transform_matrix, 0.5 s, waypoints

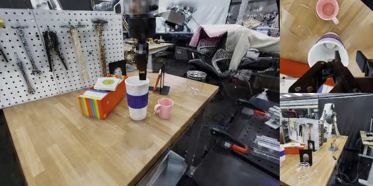R 418 247 198, 3 -6 -100, -68 73 -7, 35. Camera 111 532 346, 67 -58 -46, -67 -75 -2
matrix: -0.731 -0.681 0.034 0.418 -0.682 0.729 -0.059 0.247 0.015 -0.066 -0.998 0.198; gripper: 0.035

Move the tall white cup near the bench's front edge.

matrix: -0.766 -0.641 0.045 0.436 -0.642 0.764 -0.055 0.268 0.001 -0.071 -0.997 0.204; gripper: 0.036
